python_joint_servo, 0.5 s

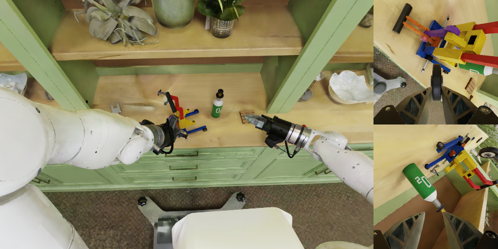R joints -63 -23 34 -76 -86 -6 -51, 511 -213 123, 56 82 -14, -59 51 62, 28. L joints -56 -78 84 -125 136 8 -14, 434 69 134, 45 -43 -78, 59 -51 62, 11. Camera 85 53 809, 50 -2 -87, -5 -100 0
right.servo_j([-1.093, -0.396, 0.594, -1.319, -1.499, -0.112, -0.888])
right.gripper.move(0.028)
left.servo_j([-0.980, -1.358, 1.469, -2.179, 2.365, 0.135, -0.251])
left.gripper.move(0.011)

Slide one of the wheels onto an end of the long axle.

right.servo_j([-1.169, -0.380, 0.608, -1.455, -1.287, -0.151, -0.730])
right.gripper.move(0.027)
left.servo_j([-0.936, -1.323, 1.534, -1.962, 2.214, 0.274, 0.013])
left.gripper.move(0.000)
